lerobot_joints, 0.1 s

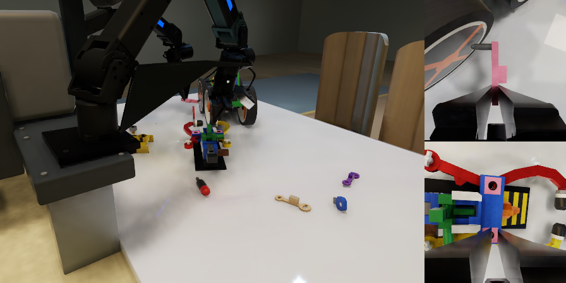R joints 21 135 88 -40 -16 47, 383 -56 108, -7 30 -95, 46 86 23, 6. L joints 13 158 128 -54 18 -99, 522 315 75, 12 -25 -96, -94 -35 -2, 8. Camera -146 -737 383, 56 74 -37, 79 -61 0
{"right_j1.pos": 20.6, "right_j2.pos": 134.8, "right_j3.pos": 88.3, "right_j4.pos": -40.0, "right_j5.pos": -15.5, "right_j6.pos": 46.9, "right_grip.pos": 8, "left_j1.pos": 13.1, "left_j2.pos": 158.0, "left_j3.pos": 128.1, "left_j4.pos": -54.1, "left_j5.pos": 18.0, "left_j6.pos": -98.9, "left_grip.pos": 9}

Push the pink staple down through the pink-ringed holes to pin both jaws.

{"right_j1.pos": 20.0, "right_j2.pos": 136.1, "right_j3.pos": 91.6, "right_j4.pos": -46.3, "right_j5.pos": -19.4, "right_j6.pos": 42.3, "right_grip.pos": 15, "left_j1.pos": 13.1, "left_j2.pos": 154.7, "left_j3.pos": 126.9, "left_j4.pos": -57.3, "left_j5.pos": 18.5, "left_j6.pos": -96.0, "left_grip.pos": 0}
